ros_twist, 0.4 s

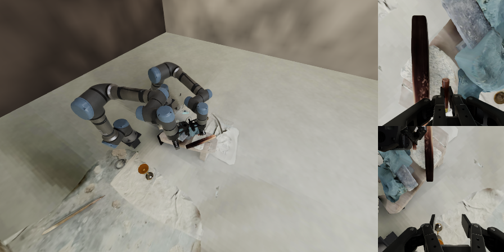R 588 -283 510, 6 7 -100, 77 -64 0, 53. L 646 -28 346, 3 3 -100, -77 64 -1, 11. Camera 865 -590 1245, -31 52 -80, 86 51 0

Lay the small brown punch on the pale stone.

right_twist: {linear: {x: 0.000, y: 0.000, z: 0.000}, angular: {x: 0.00, y: 0.00, z: 0.00}}
right_gripper: {position: 0.053}
left_twist: {linear: {x: 0.002, y: 0.002, z: 0.003}, angular: {x: 0.00, y: 0.00, z: 0.00}}
left_gripper: {position: 0.000}
